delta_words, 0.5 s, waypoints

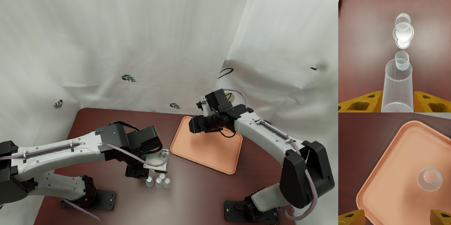R 138 742 424, -36 88 32, 92 28 26, 56. L -68 709 233, 24 97 0, -8 2 -100, 25. Camera 871, 1 83 55, 100 -2 0

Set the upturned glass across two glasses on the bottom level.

R right 17 down 24 away 26 tipaway 4 tipright 16 close 1 L right 8 down 14 near 3 tipaway 2 tipleft 17 close 2
